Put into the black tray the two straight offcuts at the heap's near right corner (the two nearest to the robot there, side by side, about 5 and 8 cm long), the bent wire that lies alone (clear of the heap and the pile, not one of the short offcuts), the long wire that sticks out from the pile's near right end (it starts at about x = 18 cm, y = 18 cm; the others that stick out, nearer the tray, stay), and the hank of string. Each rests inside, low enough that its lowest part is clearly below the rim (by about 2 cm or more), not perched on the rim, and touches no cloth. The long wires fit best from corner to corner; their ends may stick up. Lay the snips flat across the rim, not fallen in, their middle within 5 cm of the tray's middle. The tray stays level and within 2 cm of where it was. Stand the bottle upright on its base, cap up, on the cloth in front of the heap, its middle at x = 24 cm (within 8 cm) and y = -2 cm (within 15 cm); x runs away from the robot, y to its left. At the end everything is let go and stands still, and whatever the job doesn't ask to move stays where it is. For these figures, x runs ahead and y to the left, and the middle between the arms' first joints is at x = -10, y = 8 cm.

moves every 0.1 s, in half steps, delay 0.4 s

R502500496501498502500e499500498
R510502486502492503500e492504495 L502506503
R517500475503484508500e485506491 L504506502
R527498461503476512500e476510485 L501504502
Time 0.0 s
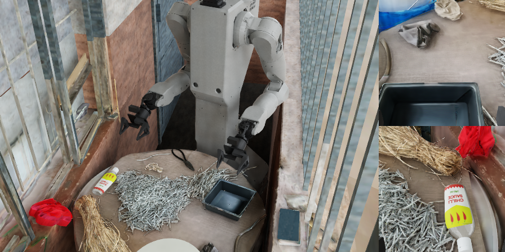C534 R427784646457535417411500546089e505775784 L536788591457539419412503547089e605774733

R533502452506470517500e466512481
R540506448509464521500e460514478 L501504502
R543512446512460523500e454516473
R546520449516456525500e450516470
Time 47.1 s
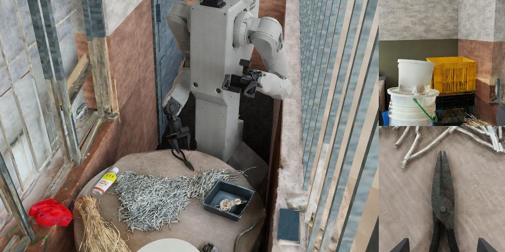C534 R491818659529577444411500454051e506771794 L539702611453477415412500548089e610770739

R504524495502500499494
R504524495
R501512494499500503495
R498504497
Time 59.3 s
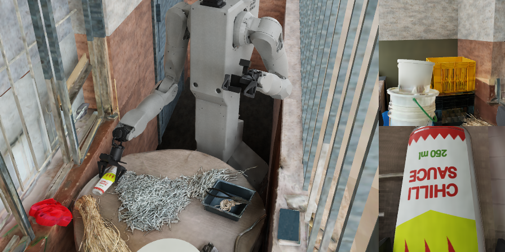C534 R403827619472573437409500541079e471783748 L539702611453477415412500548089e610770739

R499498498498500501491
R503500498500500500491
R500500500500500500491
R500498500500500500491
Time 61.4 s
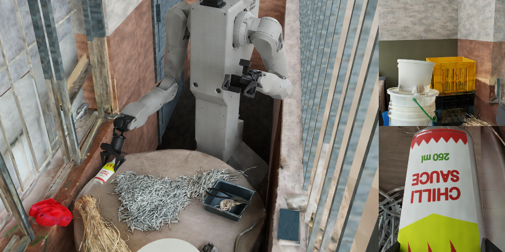C534 R406810620471571436408498540057e470783752 L539702611453477415412500548089e610770739

R513468513493470540500
R511480510497478528500
R505486508497486521500
R503492505498492511500
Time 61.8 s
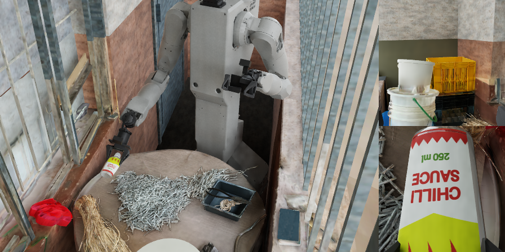C534 R411805623468559426406474520057e459779766 L539702611453477415412500548089e610770739

R502496503
R502502503
hold
hold
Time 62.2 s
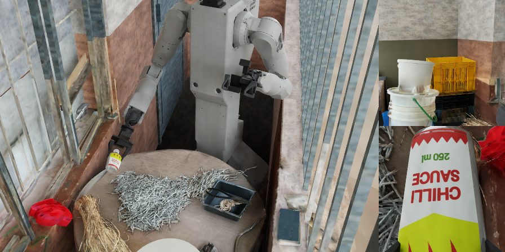C534 R412800624468550419410456509057e451774774 L539702611453477415412500548089e610770739

R504500500e498500501
R509496496499496503500e500500500
R519490492498490508500e501500502
R527482490497484514500e502500503
R538482489498480516500e502500506
R546482490498478518500e502498506
R555478489497474521500e503498508
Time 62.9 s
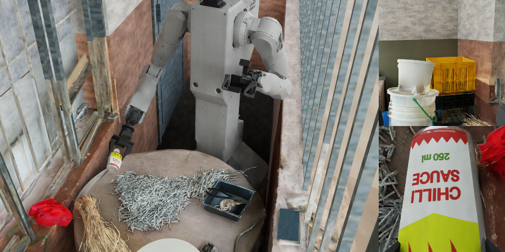C534 R413799623468548419412454507057e450774775 L539702611453477415412500548089e610770739

R562478489499468524500e503498508
R571480492499466527500e503498508
R576482496501464531500e502498511
R583490503505460533500e505498511
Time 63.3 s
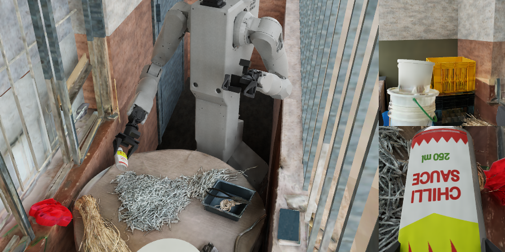C534 R421795621475543413418443495057e450774776 L539702611453477415412500548089e610770739

R584492508505460537500e505498511
R584498512506460539500e503498512
R584504519510458541500e503498512
R576510525512458545500e503498512
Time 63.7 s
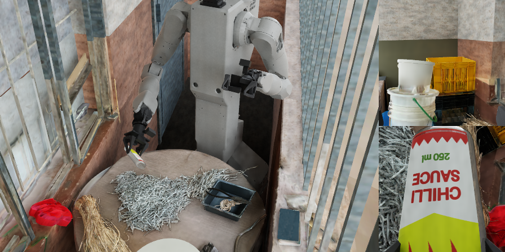C534 R437791619489540409436427476057e451773777 L539702611453477415412500548089e610770739

R567514530515460545500e503496512
R559518536517464548500e503496512
R549518540516466551500e504496514
R537518543516468551500e504496514
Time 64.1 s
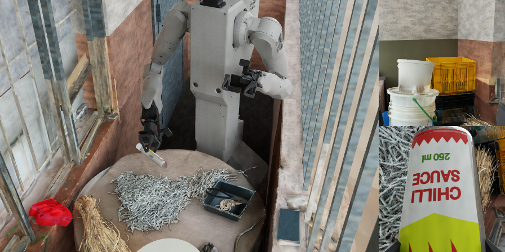C534 R454792622504544411472415456057e452773779 L539702611453477415412500548089e610770739

R521518544519472552500e504496514
R510514541519476552500e505496511
R502508539518480553500e505496511
R492502539516484551500e503496512
